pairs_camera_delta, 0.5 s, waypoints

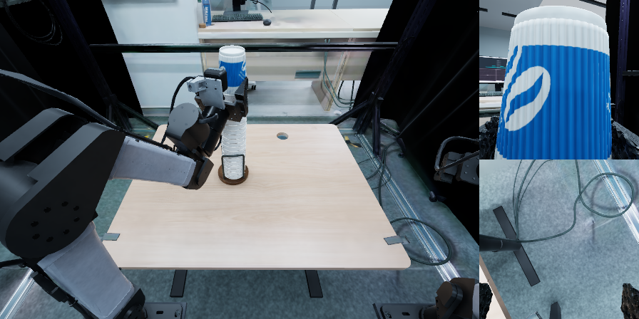R 540 57 497, 24 32 92, 88 33 -35, 93. L -19 -191 495, 35 -89 29, 92 26 -30, 71. Camera 547, -1 -70 -71

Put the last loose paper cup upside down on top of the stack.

R: position x=+0 y=+0 z=+0 rotation rx=+0.0 ry=+0.0 rz=+0.0 grip=+1 | L: position x=+1 y=+1 z=+2 rotation rx=-0.7 ry=-0.4 rz=+0.3 grip=-3
